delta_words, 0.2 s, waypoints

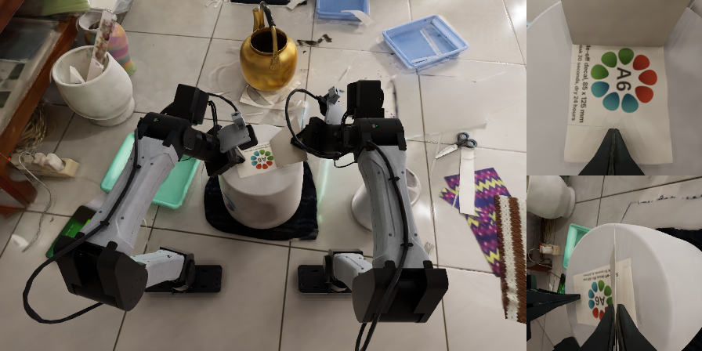R 65 597 393, -66 64 39, 72 69 8, 4. L -68 639 372, 59 79 19, 29 2 -96, 0. Camera 864, -2 89 46, 100 2 0

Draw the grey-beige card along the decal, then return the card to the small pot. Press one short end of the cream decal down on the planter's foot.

R right 20 up 3 away 9 tipaway 1 cw 2 tipright 3 close 4 L left 6 down 24 near 6 tipnear 3 tipleft 3
